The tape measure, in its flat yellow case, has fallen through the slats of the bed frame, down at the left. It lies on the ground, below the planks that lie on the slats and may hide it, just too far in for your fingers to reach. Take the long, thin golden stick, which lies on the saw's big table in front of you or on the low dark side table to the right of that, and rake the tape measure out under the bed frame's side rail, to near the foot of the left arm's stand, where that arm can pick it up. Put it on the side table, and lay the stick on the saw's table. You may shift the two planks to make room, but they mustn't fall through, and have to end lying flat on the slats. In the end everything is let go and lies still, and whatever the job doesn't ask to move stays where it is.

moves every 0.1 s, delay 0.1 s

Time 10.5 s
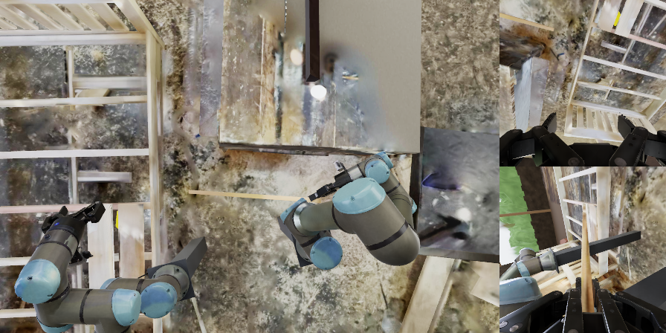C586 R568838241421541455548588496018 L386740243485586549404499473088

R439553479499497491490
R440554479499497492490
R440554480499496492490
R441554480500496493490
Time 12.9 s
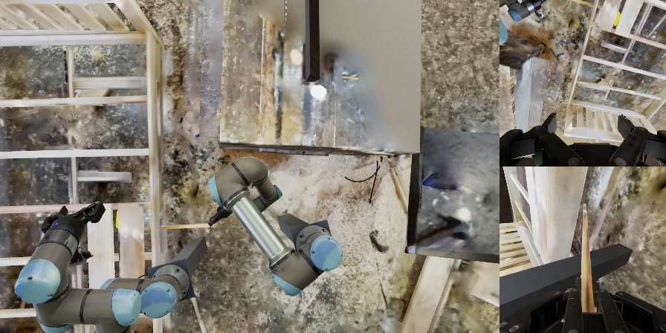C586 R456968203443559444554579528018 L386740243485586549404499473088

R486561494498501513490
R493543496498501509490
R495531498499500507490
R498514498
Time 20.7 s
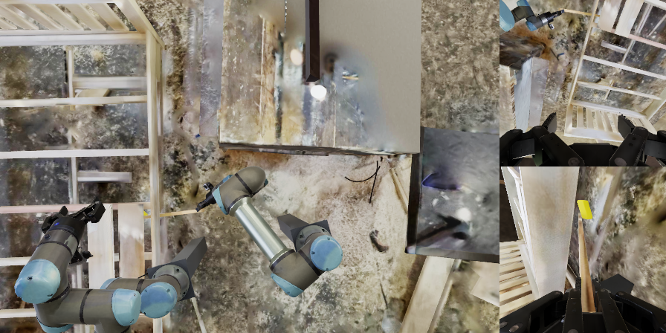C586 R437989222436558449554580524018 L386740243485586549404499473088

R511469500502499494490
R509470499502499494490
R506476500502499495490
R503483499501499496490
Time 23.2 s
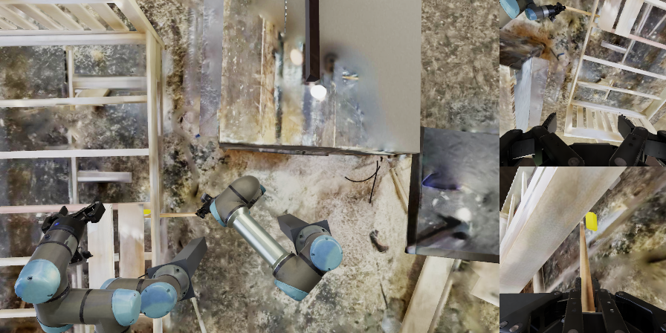C586 R435994216436569468533563570018 L386740243485586549404499473088

R504493506495505497490
R508489509490508496490
R509485511487509496490
R511481513485510496490
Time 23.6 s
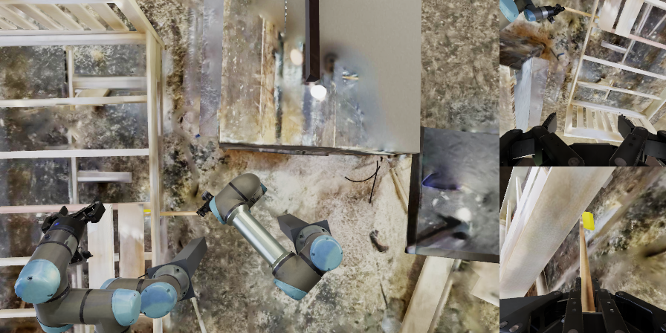C586 R437991219436570467541567562018 L386740243485586549404499473088

R510480513485511496490
R510478512485511495490
R509477512486511495490
R509474508488509494490
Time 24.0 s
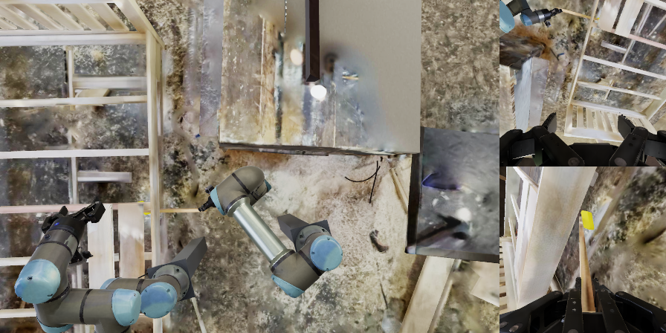C586 R440984223436567463552574543018 L386740243485586549404499473088

R508472505490508494490
R505469499492507493490
R503468497494506492490
R501467494496505492490
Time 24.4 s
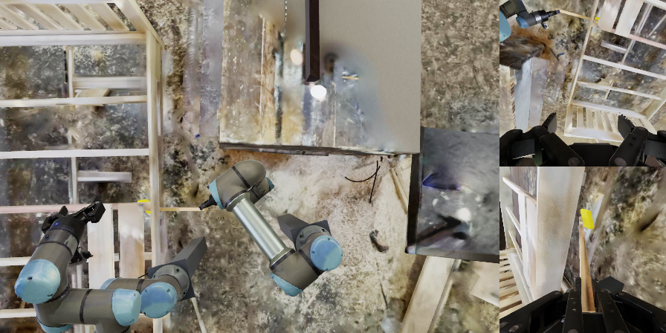C586 R443974225437568461562573528018 L386740243485586549404499473088

R500469493496504492490
R499476494497503494490
R498483496498502495490
R499492497
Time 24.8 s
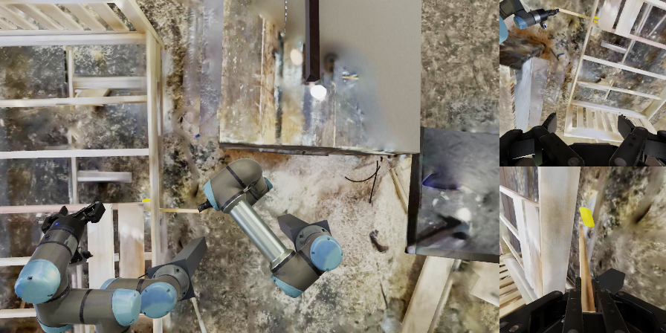C586 R443964223442572461569568522018 L386740243485586549404499473088

R499497498
hold
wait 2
R502502503501498501490
R504505506502496502490
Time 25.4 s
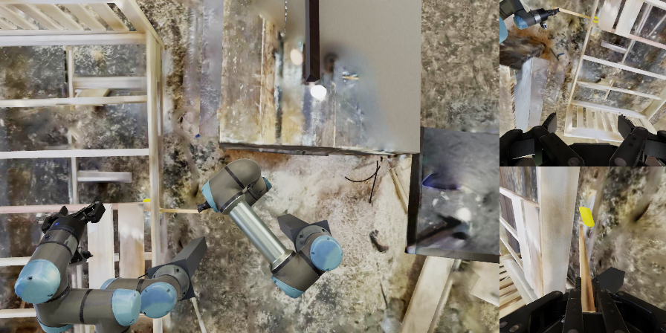C586 R443963222443572461571567522018 L386740243485586549404499473088

R507511513505491505490
R508515516508489506490
R507515516510488506490
R505512513510489504490
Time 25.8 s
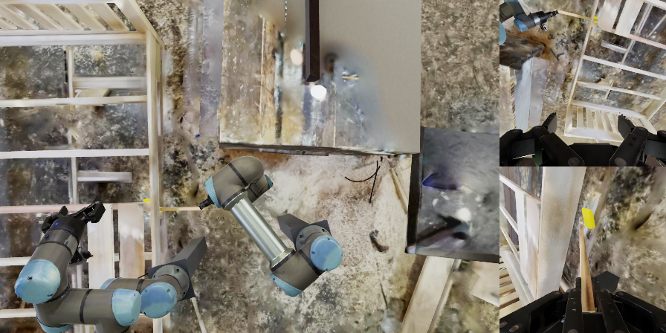C586 R445966227443572460564569534018 L386740243485586549404499473088

R503504509506493501490
R502498507503496499490
R501488508499501497490
R502483509498503496490
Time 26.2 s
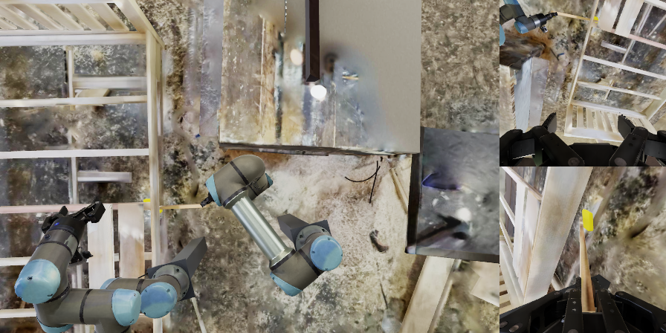C586 R446968231445574461560567544018 L386740243485586549404499473088

R504477511495506494490
R505476512494507493490
R504474513493508492490
R503474512493508492490
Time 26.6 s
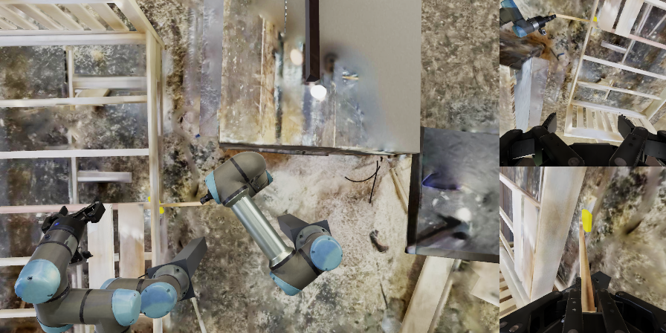C586 R447960234448576460567565536018 L386740243485586549404499473088

R503474510492509492490
R504475508492509493490
R506477505493509493490
R507478504494509493490
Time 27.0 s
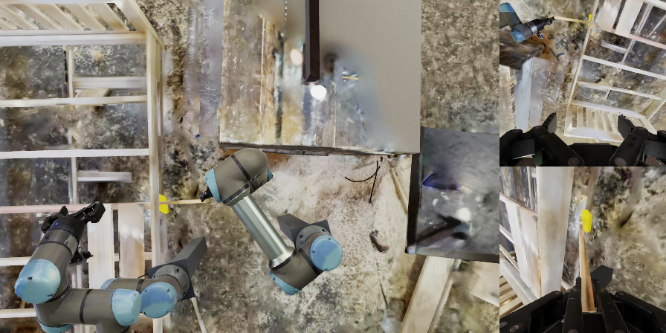C586 R448951238451577459577560522018 L386740243485586549404499473088

R509481503495508494490
R510482502495508494490
R511483501495507495490
R511483500495508494490
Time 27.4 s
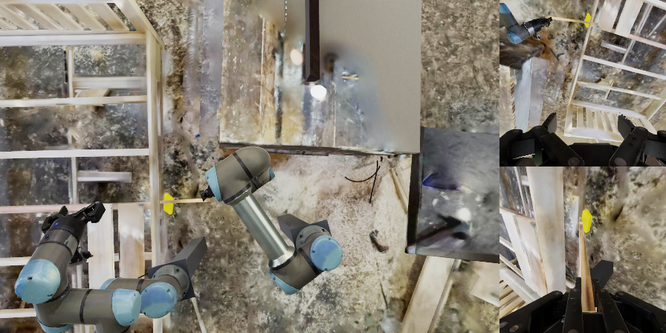C586 R451944239453578458583555510018 L386740243485586549404499473088

R511486500495507495490
R510487500496507495490
R508491500497506497490
R506492500498504497490
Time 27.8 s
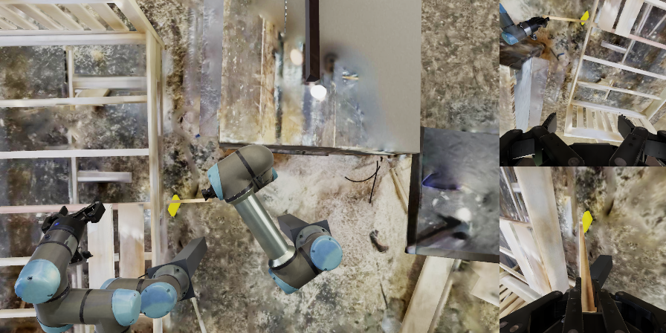C586 R455939239455579458587550500018 L386740243485586549404499473088

R503496500
R501498500
hold
hold
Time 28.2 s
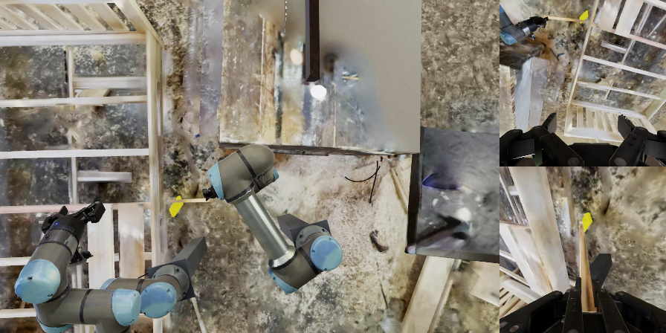C586 R456938239456579458588548497018 L386740243485586549404499473088

hold
R496498498498504500490
R491496496497507500490
R482494492493513499490
R477493488491517498490
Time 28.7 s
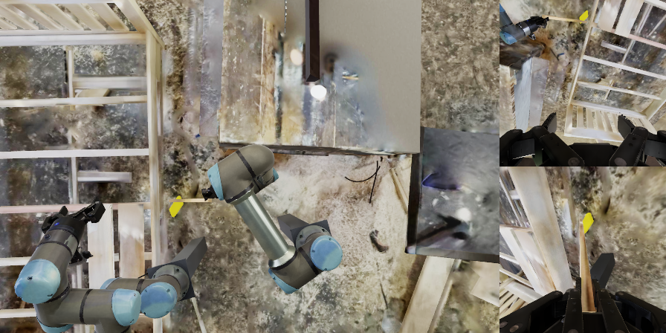C586 R454937238453578459588547491018 L386740243485586549404499473088

R475494485489519497490
R476494485489518497490
R485497487492512498490
R492498489495508499490
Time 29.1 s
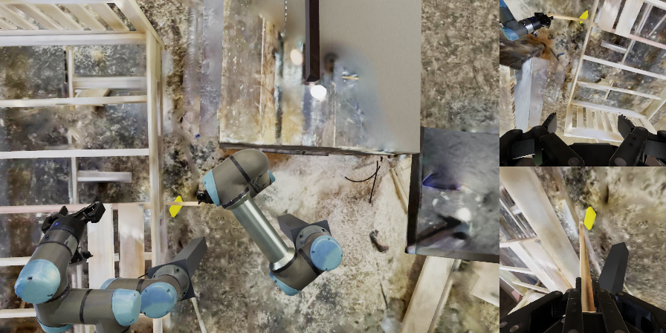C586 R446935233447575460585541466018 L386740243485586549404499473088

R505501489500499499490
R512502487502494499490
R521502485506487500490
R524501484508485501490
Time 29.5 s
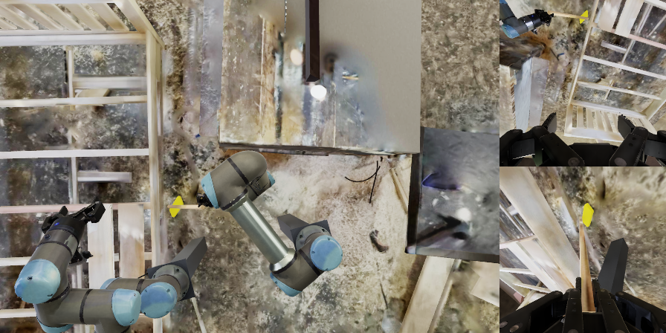C586 R447935229449576459585540467018 L386740243485586549404499473088

R529501485509482501490
R530501487509481500490
R531500491509481500490
R531500493509482500490
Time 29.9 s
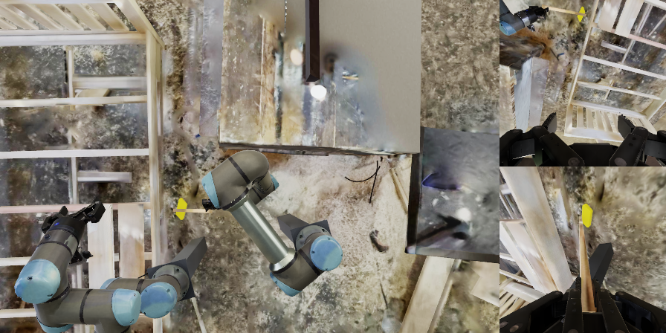C586 R458936224457580457590543491018 L386740243485586549404499473088

R528497497507486499490
R523494498506489498490
R516489501503495496490
R512488503501499495490
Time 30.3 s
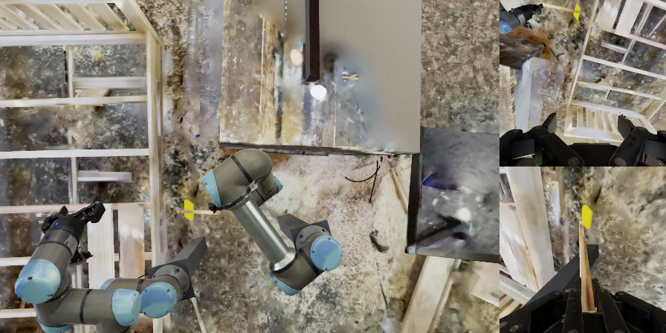C586 R467935223466584458590542510018 L386740243485586549404499473088

R509487505499503494490
R509488505499504495490
R506491504499503496490
R505493503499502497490
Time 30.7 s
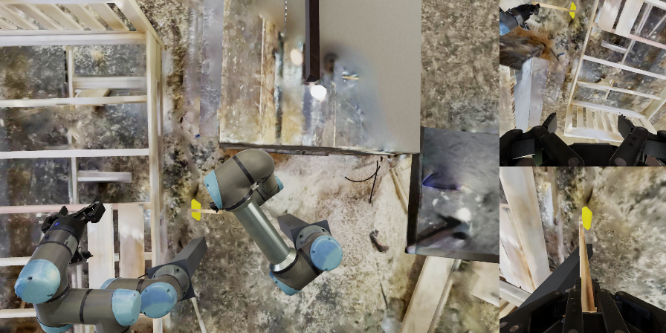C586 R470931224470586458593536508018 L386740243485586549404499473088

R502497501
R501498501
hold
hold
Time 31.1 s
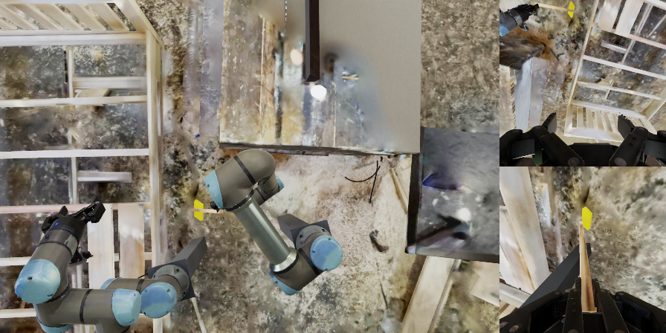C586 R471929225471586458594534506018 L386740243485586549404499473088

R499493500 L501508499
R498486500 L502516499498501500500
R496471502501502501490 L505536498496501500500
R495460504501503502490 L507549497494502499500
R495445513502509504490 L509569496493502499500
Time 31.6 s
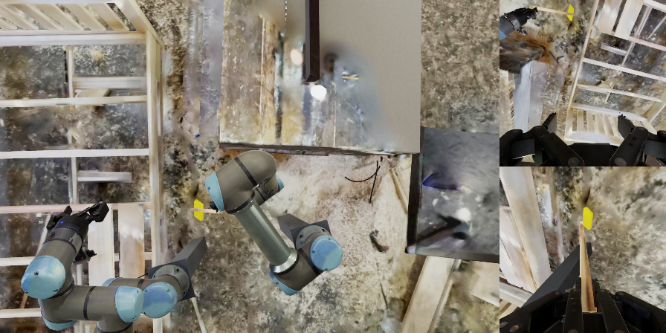C586 R470923225471586459594535506018 L387748243486587547404498474088

R496438521503514506490 L510575495492503499500
R500433532504521509490 L511582494491503499500
R502432538505524512490 L511581494491503499500
R504431543506526514490 L511582495491503498500
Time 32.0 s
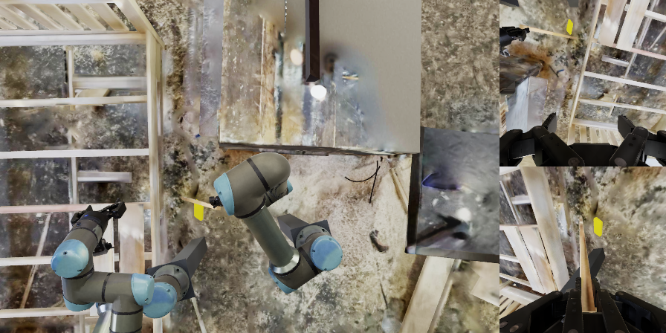C586 R469901233457584469590542490018 L390775241489592538403497477088

R505431544506526515490 L511582495491503499500
R506431545506525515490 L511582494491503498500
R508431546506523516490 L511582494491503499500
R509431546507521516490 L511582494492503498500
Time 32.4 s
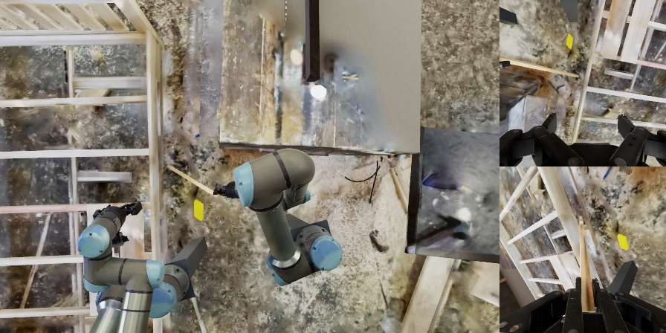C586 R471877249435576492573559467018 L394804239492596528402497481088

R511432546508520516490 L511583494492503499500
R512433546509518515490 L511582493492503499500
R514433546510517515490 L511582493492503499500
R516433548512516514490 L511582493492502498500
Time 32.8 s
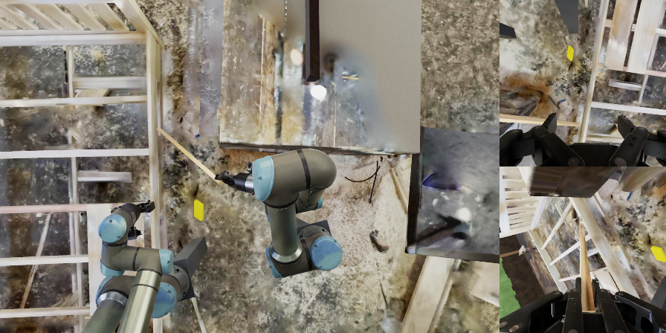C586 R475852266423561516551575458018 L398834237494598519401497485088

R518435548513516513490 L511583493492502498500
R521437549515515510490 L511583493493503499500
R524439550516514507490 L511582493493503499500
R529442552517514502490 L511582492494503499500
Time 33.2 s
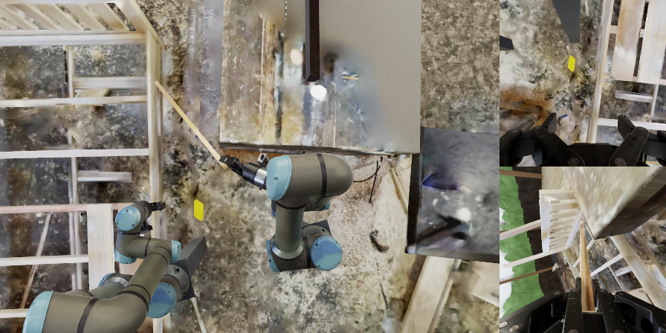C586 R481829284420544540530588463018 L402863235497599510401498488088

R533445553517515499490 L511582493494503499500
R537449554516517495490 L511583493496503499500
R539451555515519493490 L511582494496503500500
R540454554510522491490 L511582493496503500500
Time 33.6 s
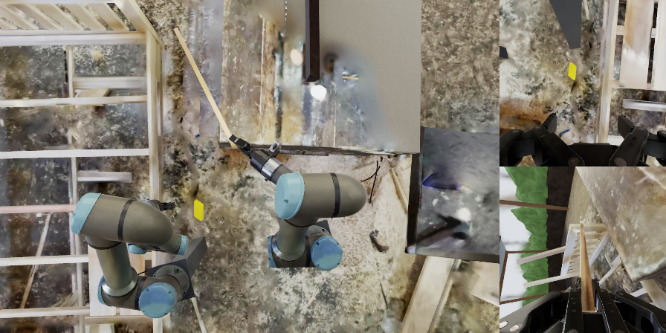C586 R493810303431535563526594477018 L406893233498600504400499492088

R541457553507524492490 L511582494496503500500
R535467545504521487490 L510582494497502499500
R531476538502517482490 L510582494497502500500
R520492525501507470490 L510582494497502500500
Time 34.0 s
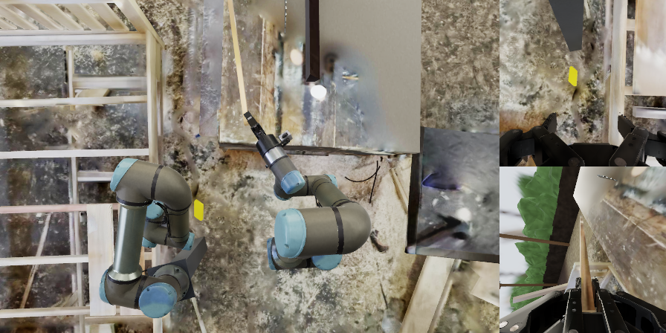C586 R506797322456536582532592477018 L410922231499600499400499495088

R513502517500500462490 L511582494498503500500
R504517506499491451490 L511582494498503500500
R500521501499487446490 L511582494498502500500
R497528496500485445490 L510582494498502500500
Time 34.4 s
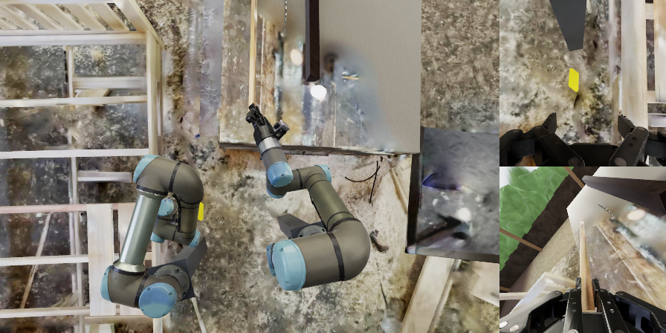C586 R511799327478552582573565478018 L414952229499600497400499498088

R497530496500486448490 L510582493498502500500
R497537494500489460490 L510582493498502500500
R497540494500492469490 L510582494498502500500
R497546493500495483490 L510582494498501500500
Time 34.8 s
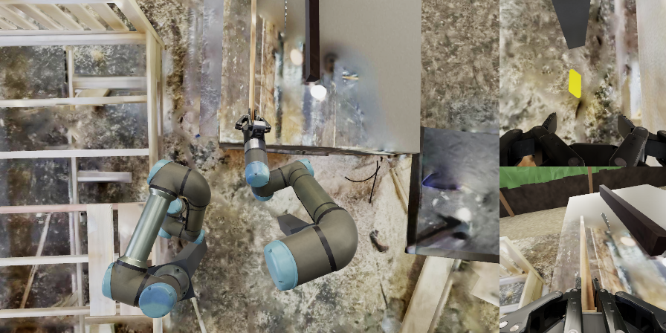C586 R510810326498559581599512493018 L418981227499600494400499501088

R498550493500498490490 L510582493498502500500
R499551493 L510582493498501500500
R499552492 L510582493498502500500
R499545493 L510581493
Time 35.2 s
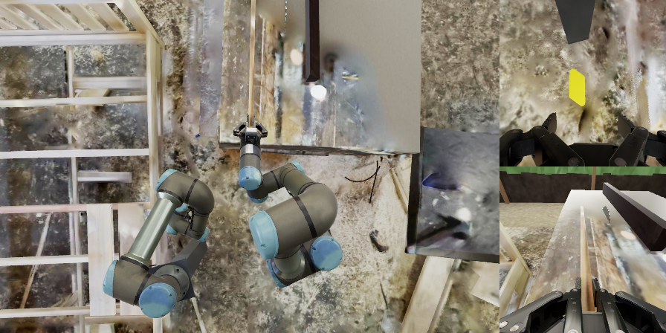C586 R509827323503558581600500496018 L421999226499600492400499503087

R499540495 L510581493498502500500
R499529497 L508573493
R499522499 L508565494498501500500
R499513500 L505546495
